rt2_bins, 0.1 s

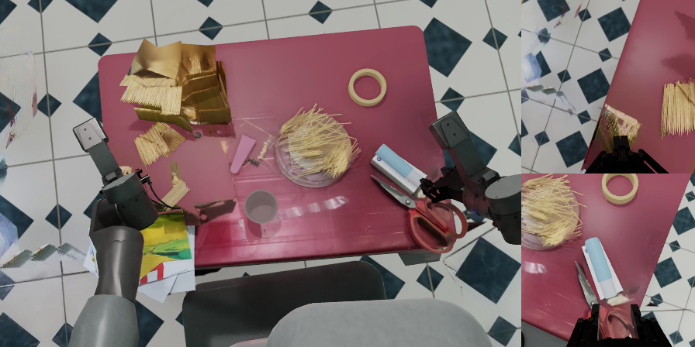R 316 -286 125, 40 15 -90, 35 -94 0, 37. L 419 295 10, 39 16 -91, 37 -93 -1, 0. Camera 104 65 1286, 22 -3 -97, -14 -99 0

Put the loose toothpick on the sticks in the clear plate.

0 128 128 128 128 128 128 117 129 125 135 128 128 128 255
